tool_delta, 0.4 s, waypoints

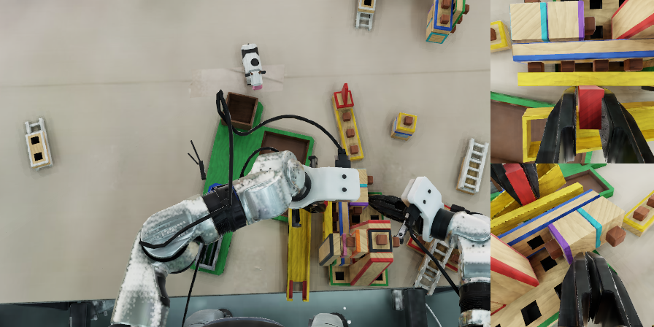R 217 885 214, -79 43 43, 53 14 84, 2. L 126 857 205, 48 88 -3, -3 -2 -100, 15. Camera 928, 0 95 31, 100 0 0

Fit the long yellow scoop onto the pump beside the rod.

R498500500500499500499 L504500501502501498485
